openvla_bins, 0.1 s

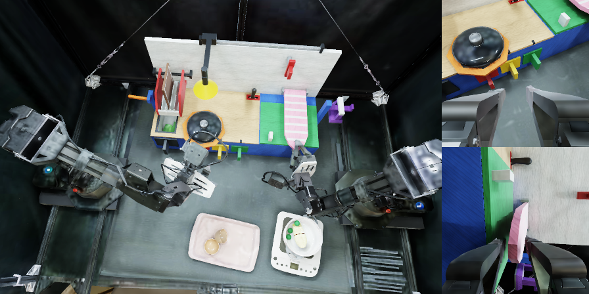R 246 -6 910, -13 -85 51, 2 -51 -86, 22. L -54 56 818, 35 -32 88, 87 46 -18, 23. Camera 990, 1 -38 -93

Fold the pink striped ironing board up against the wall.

128 128 128 128 128 128 0 128 128 128 128 128 128 101
